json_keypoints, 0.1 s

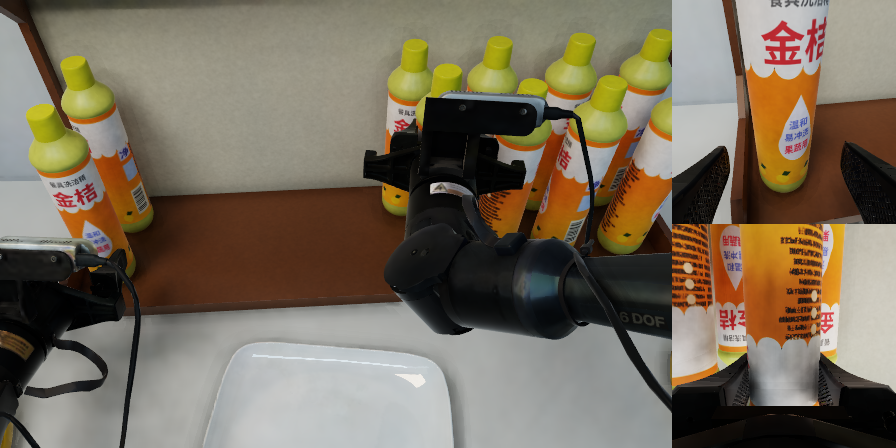R 480 -73 199, 97 -15 -16, 15 99 -1, 46. L 402 305 101, 96 -7 -26, -7 -100 -1, 77. Camera 22 32 550, 69 0 -72, -1 -100 -1
{"right": {"points": [363.0, -54.8, 218.4, 474.9, -105.8, 199.1, 485.1, -40.6, 198.6]}, "left": {"points": [286.8, 312.3, 131.5, 399.1, 256.4, 100.2, 405.8, 352.7, 100.9]}}

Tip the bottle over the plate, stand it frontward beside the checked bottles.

{"right": {"points": [360.6, -54.1, 199.3, 475.4, -84.1, 178.7, 478.9, -62.9, 178.3]}, "left": {"points": [327.7, 310.1, 129.5, 439.6, 253.9, 95.8, 445.8, 351.7, 96.0]}}
